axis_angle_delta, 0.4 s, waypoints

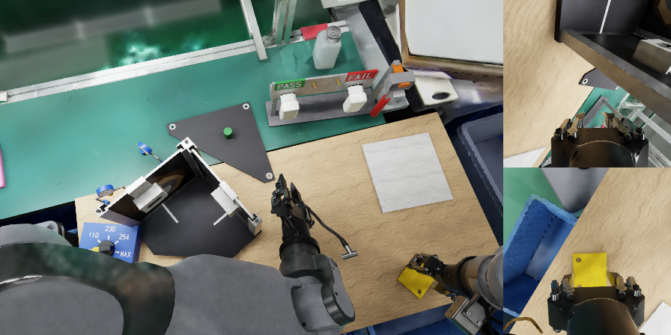R 427 -253 12, 0 0 -100, 47 88 1, 62. L 547 83 95, 79 22 -57, 24 75 62, 36. Camera 363 114 768, 28 7 -96, 23 -97 0

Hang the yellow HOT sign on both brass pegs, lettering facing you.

right position: -0.1 0.1 0.0; rotation: -0.01 -0.31 -0.95 0.3; gripper: 5.5
left position: 0.0 0.0 0.0; rotation: -0.53 0.61 0.60 0.4; gripper: 3.6
